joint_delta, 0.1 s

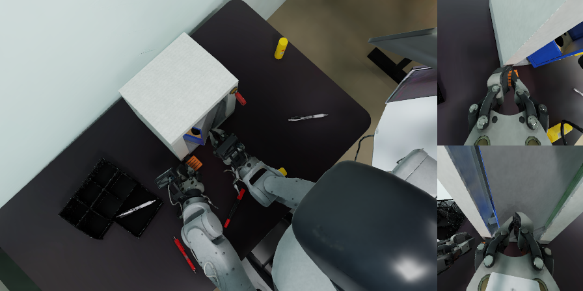R joints -93 -92 59 -95 -96 29 -2, 464 -47 162, 100 1 -4, 1 -100 -1, 0. L joints 92 -91 -78 -101 69 -1 -36, 450 80 77, 74 -40 -54, -20 -90 40, 0. Camera 253 126 1334, 14 -13 -98, -70 -71 0

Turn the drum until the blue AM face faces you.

R487513479501501477499500 L510529509453529503467500
